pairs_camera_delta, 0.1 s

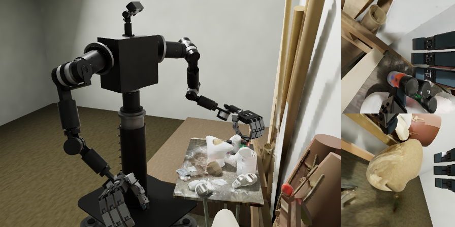R -131 397 1243, 58 82 0, 52 -36 78, 114, tips -112 -40 144, -161 -173 131, -137 -196 130, -110 -215 123. L 476 153 1989, 0 95 31, 88 15 -45, 39, tips -109 63 133, -107 110 131, -82 128 131, -59 147 124. Base. Head 28 52. Camera 895, 0 -94 -34

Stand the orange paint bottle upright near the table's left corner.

R: position x=+0 y=+0 z=+0 rotation rx=+0.0 ry=+0.0 rz=-0.1 index index_x=+0 index_y=+0 index_z=+0 ring ring_x=+0 ring_y=+0 ring_z=+0 | L: position x=+1 y=+2 z=-1 grip=-12 thumb thumb_x=+0 thumb_y=+1 thumb_z=-1 index index_x=+2 index_y=-2 index_z=-1 middle middle_x=+8 middle_y=-11 middle_z=-5 ring ring_x=+8 ring_y=-12 ring_z=-5 | base forward=+0 left=+0 turn_left=+0.0 | head pan=-0.1 tilt=+0.0
